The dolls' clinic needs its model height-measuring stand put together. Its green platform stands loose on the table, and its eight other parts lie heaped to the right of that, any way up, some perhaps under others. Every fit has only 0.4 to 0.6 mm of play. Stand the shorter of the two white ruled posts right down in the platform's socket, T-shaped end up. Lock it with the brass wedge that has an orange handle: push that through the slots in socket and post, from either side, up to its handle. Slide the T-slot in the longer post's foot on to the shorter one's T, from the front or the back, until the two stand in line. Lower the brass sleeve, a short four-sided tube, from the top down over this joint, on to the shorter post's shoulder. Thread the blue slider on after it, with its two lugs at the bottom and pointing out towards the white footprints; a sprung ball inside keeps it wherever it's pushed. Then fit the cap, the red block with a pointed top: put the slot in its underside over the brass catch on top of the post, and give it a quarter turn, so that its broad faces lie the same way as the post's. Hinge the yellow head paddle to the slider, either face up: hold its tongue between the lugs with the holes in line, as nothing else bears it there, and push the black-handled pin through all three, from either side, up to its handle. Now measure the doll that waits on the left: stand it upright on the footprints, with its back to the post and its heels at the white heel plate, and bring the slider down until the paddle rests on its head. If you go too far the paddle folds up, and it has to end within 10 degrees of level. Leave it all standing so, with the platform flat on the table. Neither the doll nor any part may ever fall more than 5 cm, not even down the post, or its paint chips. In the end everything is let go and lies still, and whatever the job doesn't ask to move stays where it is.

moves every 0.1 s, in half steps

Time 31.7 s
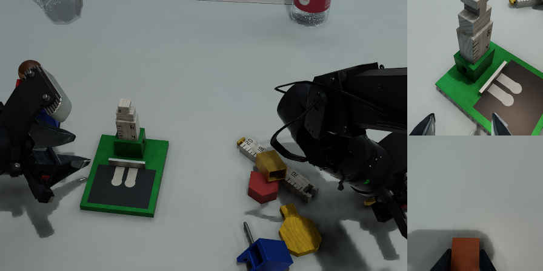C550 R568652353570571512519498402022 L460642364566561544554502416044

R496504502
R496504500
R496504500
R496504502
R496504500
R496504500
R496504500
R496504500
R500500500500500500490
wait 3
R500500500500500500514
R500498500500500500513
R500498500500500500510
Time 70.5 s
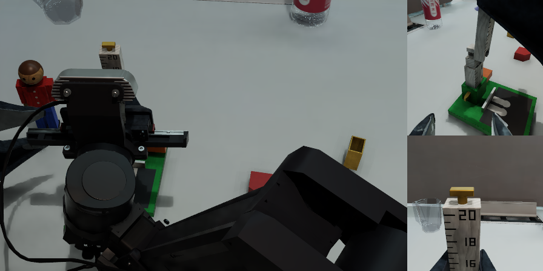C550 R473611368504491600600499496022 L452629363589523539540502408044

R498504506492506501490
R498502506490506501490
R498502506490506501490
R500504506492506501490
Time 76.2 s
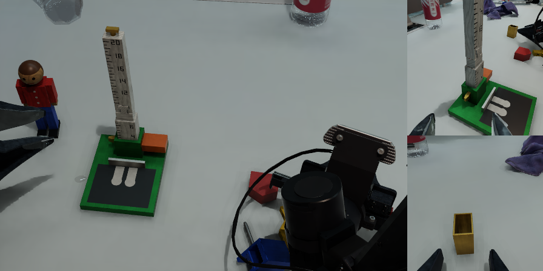C550 R547644361541531586591499458038 L452629363589523539540502408044

hold
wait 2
R505506516504494498500
R512510533508486495500
R517510543508488495500
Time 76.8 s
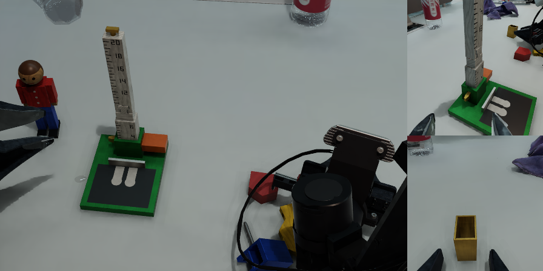C550 R549647364537528589592498462038 L452629363589523539540502408044

R515504545506494498500
R508502534
R505504522
R503502512
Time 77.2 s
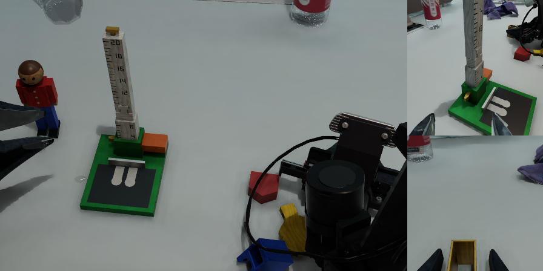C550 R551647370536526590593498463038 L452629363589523539540502408044

R502500504
hold
hold
hold
R500502500498500500461
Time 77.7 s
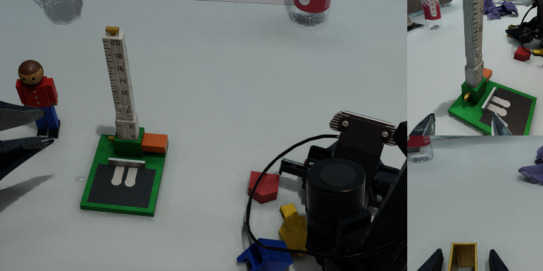C550 R551647371536526590593498464031 L452629363589523539540502408044

R500502500500500500461
R500500500500500500477
R500500500500500500481
R500500500500500500481
R500500500500500500481
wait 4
R500480500 L506484500502496502500
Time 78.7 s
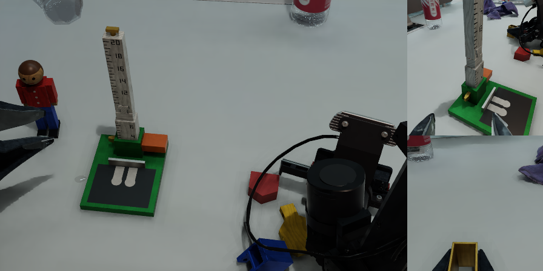C550 R551647370536527590593498464019 L452629363589523540540501409044

R500460500 L510470497504492506500
R498438502500498500490 L522448497510478505500
R494430502 L530438494512466503500
R474420502492482499490 L538434496517456489500
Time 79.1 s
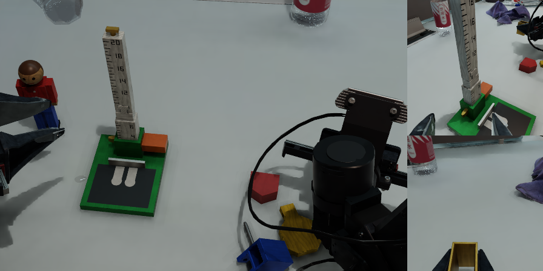C550 R550636371533528590594498466019 L457621360582523552552508415044

R452412503486470495490 L540434501522450474500
R424400507482452493490 L537442510520456467500
R410400504475442492490 L529440516520464463500
R398404503471434492490 L521456521514474469500
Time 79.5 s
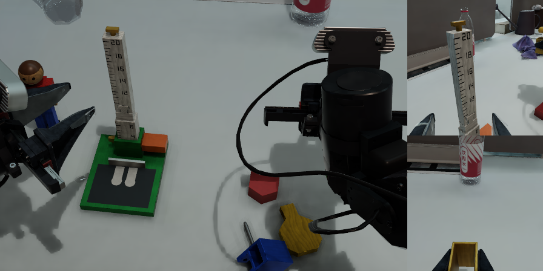C550 R536616373506537593600493496019 L466613360571503571571505429044

R392412501471430492490 L517464521510482475500
R386422497472424494490 L507476516507488486500
R383424496474422496490 L499484508505492492500
R379428494476420502490 L494490504504496496500
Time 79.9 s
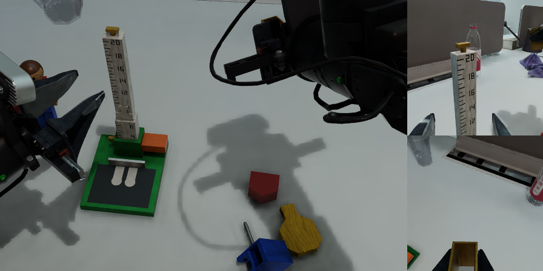C550 R513599374465551579590495543019 L468610362567495574575501433044

R379438492476418504490 L496494504
R377448490479418509490 L496496504
R377450488483418513490 L496494504
R379460486489420521490 L498494502
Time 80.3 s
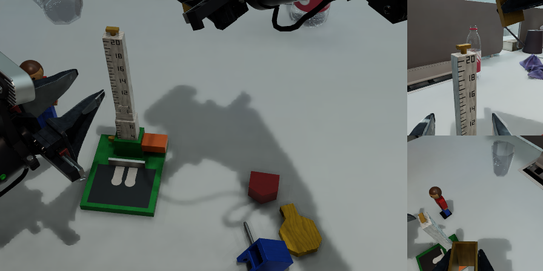C550 R490588375429554546558507581019 L467609362566494574575501433044

R381470482492420527490 L498496502
R395490483498430528490
R410506480502442528490
R445516484505464520490
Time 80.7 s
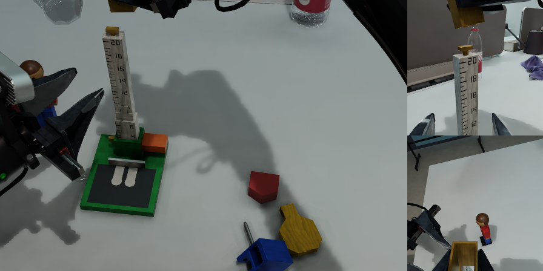C550 R472589374410542513521516596019 L467609363566494575575501434044

R471518488505478512490
R488500495507490508490
R494492494504494506490
R498486494502496506490
